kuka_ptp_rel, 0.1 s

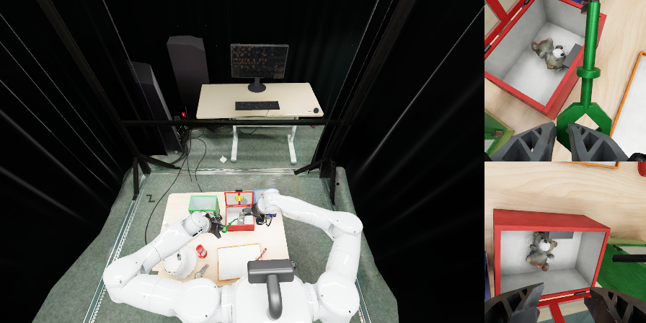R joints -16 -55 3 -99 -29 -28 52, 436 33 217, 16 44 -88, -13 90 42, 37. L joints 12 -14 12 -114 -55 34 -20, 387 184 173, 29 -44 -85, -87 -50 -4, 9. Camera -57 72 1274, 64 -1 -77, -3 -100 -1

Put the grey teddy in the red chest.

R: PTP_REL {A1 -0.88, A2 2.51, A3 0.31, A4 -2.16, A5 -4.58, A6 -1.51, A7 -4.86}
R: GRIP(33.9)
L: PTP_REL {A1 1.83, A2 0.11, A3 -0.19, A4 -1.01, A5 -3.94, A6 -2.14, A7 4.86}
L: GRIP(0.0)
